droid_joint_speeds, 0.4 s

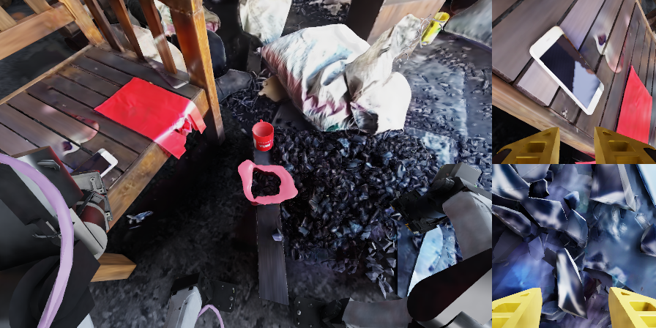R joints -32 105 74 -49 7 28, 303 -396 80, 8 -19 -98, -87 -49 2, 42. L joints 25 56 89 -70 -29 -75, 166 350 403, 42 73 -53, 72 9 69, 20. Camera 102 21 700, 45 14 -88, 16 -98 -7

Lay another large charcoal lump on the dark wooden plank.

[-0.01, 0.01, -0.04, 0.05, -0.01, -0.01, 0.54, 0.00, 0.00, 0.00, 0.00, 0.00, 0.00, 0.78]
